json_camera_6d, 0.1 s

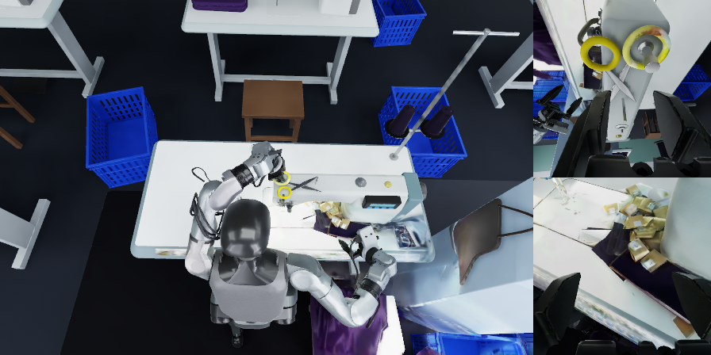R 301 211 1069, -40 -35 84, 90 -34 29, 82. L 50 -9 967, 35 34 87, -5 -92 38, 37. Camera 1148, 2 -47 -88
{"right": {"position": [0.301, 0.211, 1.069], "rotation": [-0.188, -0.871, -0.453, 0.895, -0.342, 0.286], "gripper": 0.082}, "left": {"position": [0.050, -0.009, 0.967], "rotation": [-0.935, 0.179, 0.306, -0.053, -0.925, 0.377], "gripper": 0.037}}

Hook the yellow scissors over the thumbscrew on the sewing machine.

{"right": {"position": [0.301, 0.211, 1.069], "rotation": [-0.188, -0.871, -0.453, 0.895, -0.342, 0.286], "gripper": 0.082}, "left": {"position": [0.023, -0.005, 0.962], "rotation": [-0.933, 0.171, 0.317, -0.037, -0.921, 0.387], "gripper": 0.043}}
